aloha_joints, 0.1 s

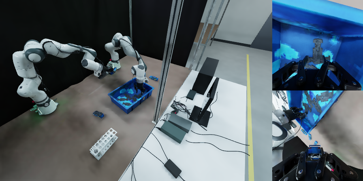R joints 46 17 21 -115 79 173 34, 343 117 270, 13 76 -64, -71 -38 -59, 49. L joints -24 48 -2 -84 -2 134 -118, 653 218 43, 1 -6 -100, 100 8 0, 62. Camera 1220 -664 1020, -43 61 -67, 82 58 0
[-0.418, 0.832, -0.031, -1.472, -0.029, 2.334, -2.066, 0.70, 0.795, 0.291, 0.362, -2.011, 1.387, 3.012, 0.590, 0.56]

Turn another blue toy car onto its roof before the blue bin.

[-0.421, 0.883, -0.014, -1.417, 0.016, 2.296, -2.070, 0.70, 0.833, 0.422, 0.371, -1.972, 1.580, 3.118, 0.928, 0.10]
